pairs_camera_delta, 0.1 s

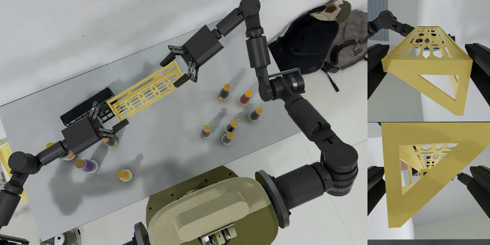R -51 -155 1188, -75 61 26, 52 79 -33, 76. L -208 -37 1193, 85 -52 8, -52 -80 29, 69. Camera 1503, 0 -18 -98

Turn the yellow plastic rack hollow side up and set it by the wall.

R: position x=-5 y=-4 z=+2 rotation rx=+1.8 ry=+2.9 rz=-1.0 grip=+1 | L: grip=-18
